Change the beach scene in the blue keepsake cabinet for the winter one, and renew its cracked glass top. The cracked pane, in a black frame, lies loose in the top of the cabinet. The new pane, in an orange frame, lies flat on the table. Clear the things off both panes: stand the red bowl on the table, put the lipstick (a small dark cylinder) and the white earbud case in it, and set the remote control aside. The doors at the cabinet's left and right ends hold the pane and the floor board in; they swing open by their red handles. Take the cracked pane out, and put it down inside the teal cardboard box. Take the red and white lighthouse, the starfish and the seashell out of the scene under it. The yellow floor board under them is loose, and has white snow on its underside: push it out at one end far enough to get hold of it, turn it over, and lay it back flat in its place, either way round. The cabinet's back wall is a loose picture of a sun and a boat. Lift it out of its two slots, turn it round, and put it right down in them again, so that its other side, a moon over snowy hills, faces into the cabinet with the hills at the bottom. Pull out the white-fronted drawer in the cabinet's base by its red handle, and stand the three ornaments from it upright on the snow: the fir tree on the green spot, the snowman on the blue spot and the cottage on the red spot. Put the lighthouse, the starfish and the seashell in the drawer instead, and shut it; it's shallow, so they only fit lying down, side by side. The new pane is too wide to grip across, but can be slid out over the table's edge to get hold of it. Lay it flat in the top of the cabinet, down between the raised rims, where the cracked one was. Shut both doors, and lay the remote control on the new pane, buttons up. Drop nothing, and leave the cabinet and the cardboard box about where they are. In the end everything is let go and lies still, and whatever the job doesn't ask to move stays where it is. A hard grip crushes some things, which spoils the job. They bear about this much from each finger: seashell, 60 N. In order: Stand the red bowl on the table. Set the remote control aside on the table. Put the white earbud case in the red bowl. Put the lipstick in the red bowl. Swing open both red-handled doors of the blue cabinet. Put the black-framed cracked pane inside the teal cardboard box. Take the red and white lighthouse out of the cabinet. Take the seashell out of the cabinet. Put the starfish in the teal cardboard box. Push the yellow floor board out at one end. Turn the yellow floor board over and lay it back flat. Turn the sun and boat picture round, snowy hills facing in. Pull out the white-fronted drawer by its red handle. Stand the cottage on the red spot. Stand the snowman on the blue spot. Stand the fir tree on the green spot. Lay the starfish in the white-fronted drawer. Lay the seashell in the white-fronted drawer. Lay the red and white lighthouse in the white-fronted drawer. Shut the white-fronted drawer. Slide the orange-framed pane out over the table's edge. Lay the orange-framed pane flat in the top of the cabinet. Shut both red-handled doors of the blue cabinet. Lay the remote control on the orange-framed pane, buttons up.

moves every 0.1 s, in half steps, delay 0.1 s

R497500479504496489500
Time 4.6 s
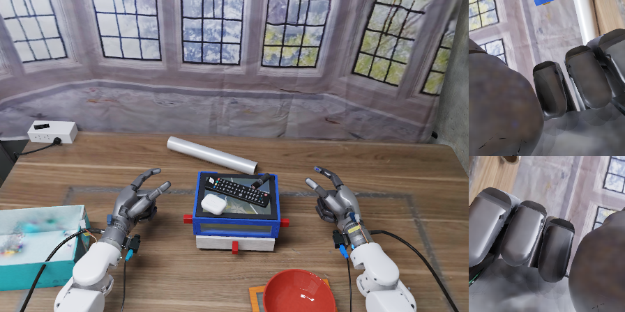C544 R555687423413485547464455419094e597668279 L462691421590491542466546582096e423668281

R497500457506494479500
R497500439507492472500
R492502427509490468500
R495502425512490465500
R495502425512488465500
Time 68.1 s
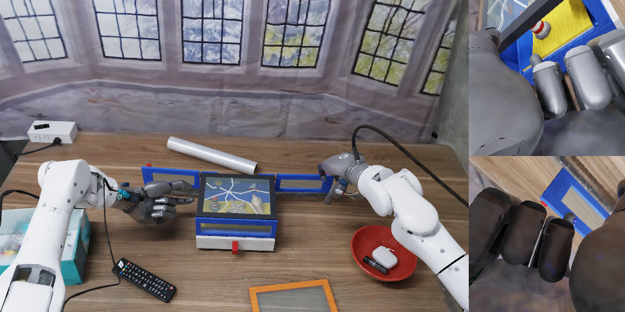C544 R568692419509598517498517401054e614648295 L478698418599500511500600500041e427647316

L530498498500500500500
L529500496
L523498496
L513500497
L514500498e490500495
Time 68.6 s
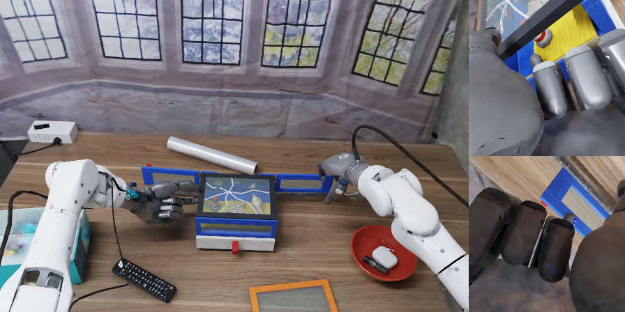C544 R568692419509598517498517401054e614648295 L482698418599501511499600500041e429648316

L517500498e489500496
L510508496
L509504498
L509500498501500501461
L506500498500500500461
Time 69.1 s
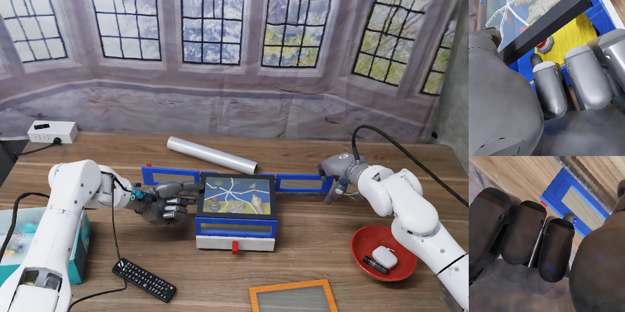C544 R568692419509598517498517401054e614648295 L485698418599501511499600501025e429648316

L504500496499500499494
L503500497499500499494
L504500499499500499494
L504500499
hold
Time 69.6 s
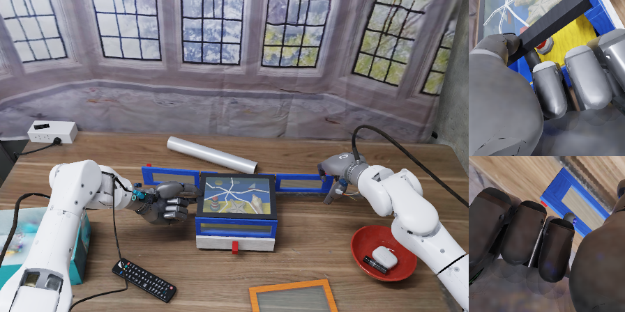C544 R568692419509598517498517401054e614648295 L485698418599501512499600500009e429649315

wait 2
L501482499500500497494
L499462499500500494494
L482446489503500492494
L464444478505500493494
L439464471508496501494e440510457
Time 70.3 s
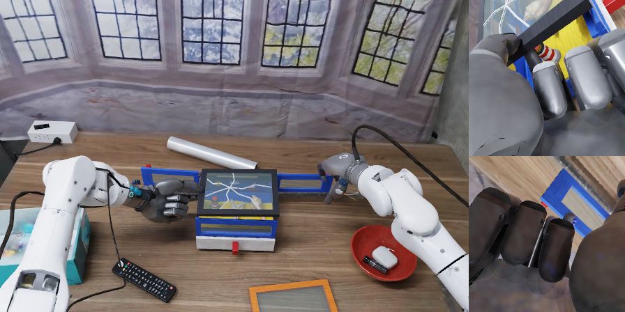C544 R568692419509598517498517401054e614648295 L485690415599496511504600500009e427649314

L428484465508496506494
L426494459508496506494
L429488462508496506494
L427486466509496508494
L425486470508498509494e432480448
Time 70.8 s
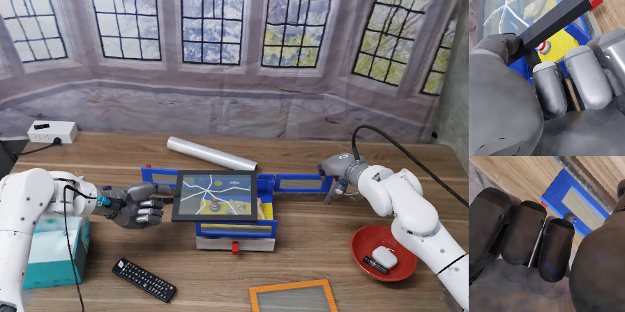C544 R568692419509598517498517401054e614648295 L470685406599498513501600507009e414651302

L427484472508498509494e429468450
L419490475509496513494
L424490474508496512494
L426484480508498509494
L423480485509498510494e441442461
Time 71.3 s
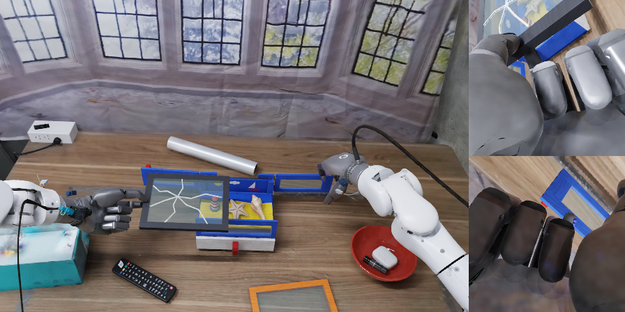C544 R568692419509598517498517401054e614648295 L453681399599504514494599513009e401646291

L421480487509498513494e441434461
L445496490503498513494
L451496493502498511494
L441484494505500509494
L421478498508498512494e469444477
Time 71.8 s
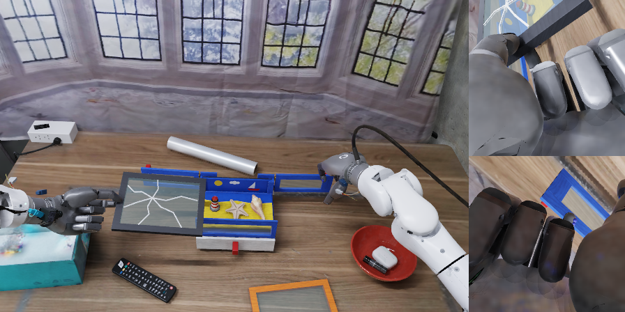C544 R568692419509598517498517401054e614648295 L439678396598511515487597518009e392636284

L419478499506496513494e471444480
L418486498505498517494
L421488498505498514494
L453490501504498507494
L452490500502498509494
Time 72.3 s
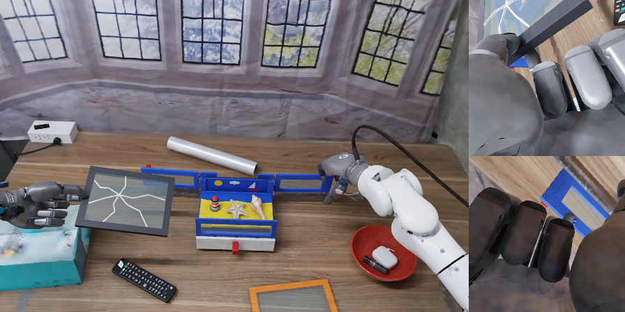C544 R568692419509598517498517401054e614648295 L420674396596521518476594522009e386625280

L439486501505500512494
L420482504505498514494e495484497
L450488504502498509494e500500500
L456482504504496504494
L443482502504498507494
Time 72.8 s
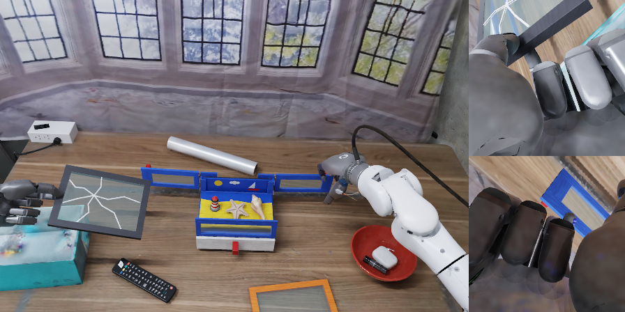C544 R568692419509598517498517401054e614648295 L408672395595527518469592523009e385622279

L419484499503498513494
L449486503504498507494
L452488500504498507494e501506501
L438490496502498509494e503506503
L426486498502496509494
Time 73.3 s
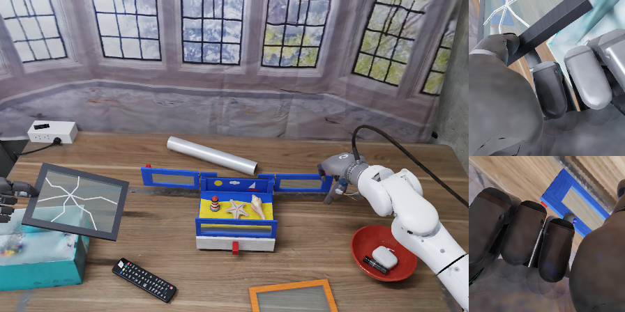C544 R568692419509598517498517401054e614648295 L393671394592535520461589524009e385620279

L456488502502498506494
L453490499502498506494
L440490492502500509494e501500504
L420492488501498510494e501500507
L457484500
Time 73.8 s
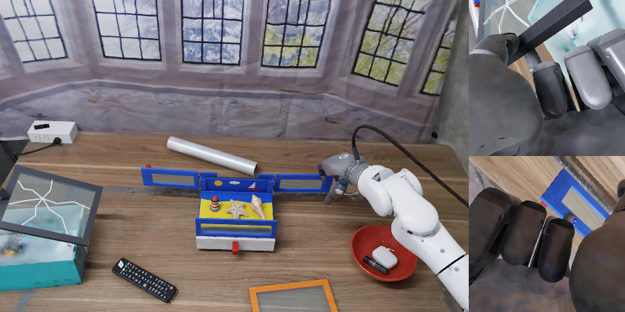C544 R568692419509598517498517401054e614648295 L378671392589541521455586523009e385619280

L462488499503498503494
L456494493502498506494
L448496490502498506494
L457494490e502506509
L465494494500498503494e504510510
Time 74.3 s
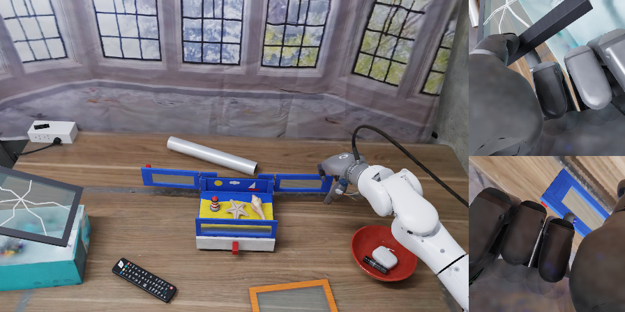C544 R568692419509598517498517401054e614648295 L368670390587544522452585523009e385618281

L480488502
L483486502504500502494
L480492499
L483496496
L483494496500498503494
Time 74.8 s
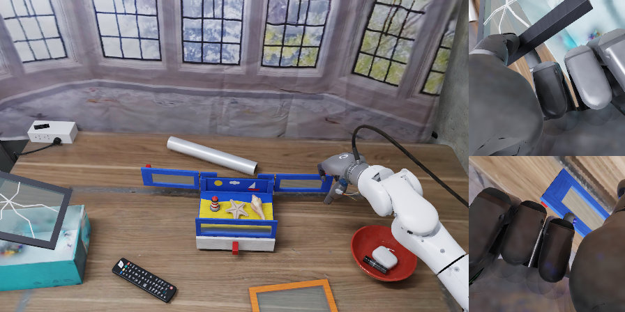C544 R568692419509598517498517401054e614648295 L363670389587544523451584523009e385619283

L482494497
L483494499e504508507
L490492501e502508506
L502488506
L500492503
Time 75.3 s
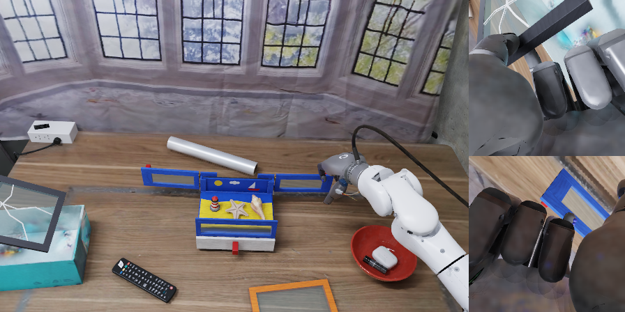C544 R568692419509598517498517401054e614648295 L360670388586545523450584522009e386620284

L499494501
L499494501
L499496501
hold
hold
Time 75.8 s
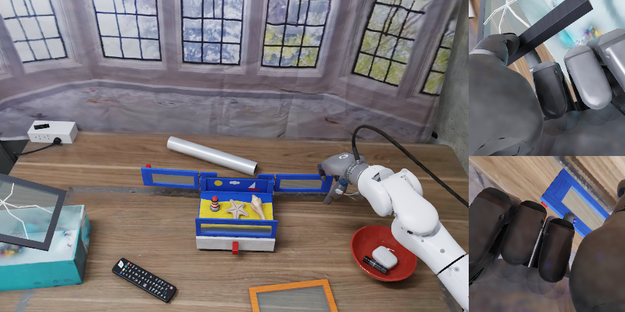C544 R568692419509598517498517401054e614648295 L360669388586545523450584523009e386620284

hold
L499514499500502503494
L499530499498504504494
L503540495
L509544489498502504494
L509546489496500504494
L510548491494498502494
